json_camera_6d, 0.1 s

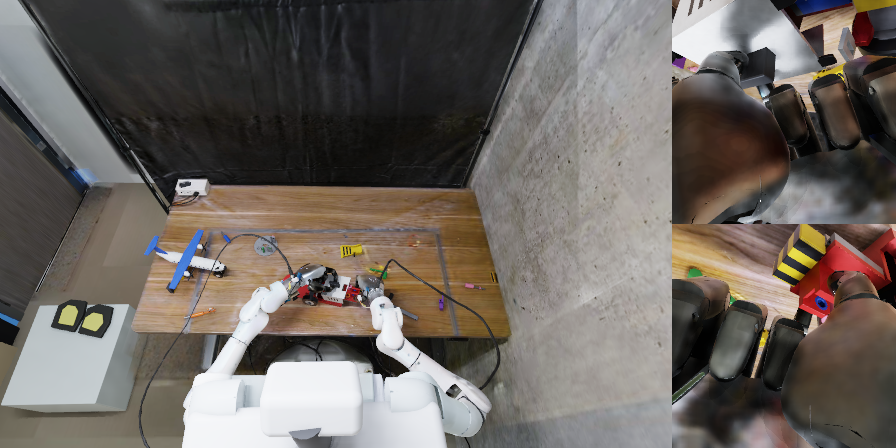R 78 265 1377, -26 48 84, -25 81 -54, 24, tips -27 -144 238, -26 -178 239, -7 -144 142, 13 -146 138, 32 -150 128. L -4 234 1371, 69 51 51, 21 -82 54, 11, tips -29 158 228, -31 178 229, -12 152 144, 5 158 133, 24 162 123. Camera 1373, 2 -55 -83
{"right": {"position": [0.078, 0.265, 1.377], "rotation": [0.932, 0.351, 0.092, -0.250, 0.805, -0.538], "gripper": 0.024, "thumb": [-0.027, -0.144, 0.238], "index": [-0.026, -0.178, 0.239], "middle": [-0.007, -0.144, 0.142], "ring": [0.013, -0.146, 0.138], "little": [0.032, -0.150, 0.128]}, "left": {"position": [-0.004, 0.234, 1.371], "rotation": [-0.695, 0.267, 0.668, 0.206, -0.816, 0.541], "gripper": 0.011, "thumb": [-0.029, 0.158, 0.228], "index": [-0.031, 0.178, 0.229], "middle": [-0.012, 0.152, 0.144], "ring": [0.005, 0.158, 0.133], "little": [0.024, 0.162, 0.123]}}

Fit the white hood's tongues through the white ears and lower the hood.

{"right": {"position": [0.078, 0.265, 1.377], "rotation": [0.932, 0.351, 0.093, -0.250, 0.805, -0.538], "gripper": 0.000, "thumb": [-0.027, -0.144, 0.238], "index": [-0.026, -0.178, 0.239], "middle": [-0.007, -0.144, 0.142], "ring": [0.013, -0.146, 0.138], "little": [0.032, -0.150, 0.128]}, "left": {"position": [-0.006, 0.237, 1.373], "rotation": [-0.709, 0.308, 0.634, 0.131, -0.826, 0.548], "gripper": 0.000, "thumb": [-0.029, 0.158, 0.228], "index": [-0.031, 0.178, 0.229], "middle": [-0.012, 0.152, 0.144], "ring": [0.005, 0.158, 0.133], "little": [0.024, 0.162, 0.123]}}
